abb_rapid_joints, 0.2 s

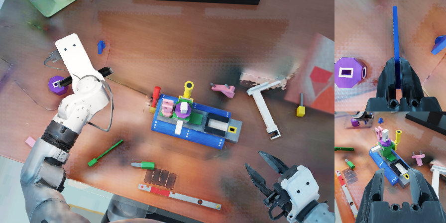R joints -44 -107 92 -31 70 -35 21, 222 -136 183, 54 77 -35, 82 -57 -1, 32. L joints -29 42 -20 14 -86 23 68, 356 285 32, 49 48 -73, 71 -71 1, 6. Camera 97 3 961, 22 6 -97, 26 -96 0
T_ROB_R: MoveAbsJ [-44.1,-107.1,91.8,-31.1,70.0,-34.6,21.1], vmax, fine, tool0;
T_ROB_R: g_MoveTo 32.0;
T_ROB_L: MoveAbsJ [-28.6,41.8,-20.0,13.6,-86.1,23.1,67.6], vmax, fine, tool0;
T_ROB_L: g_MoveTo 5.8;

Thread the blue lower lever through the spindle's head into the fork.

T_ROB_R: g_MoveTo 33.0;
T_ROB_L: MoveAbsJ [-23.4,51.5,-18.8,0.9,-91.0,32.9,59.9], vmax, fine, tool0;
T_ROB_L: g_MoveTo 0.0;
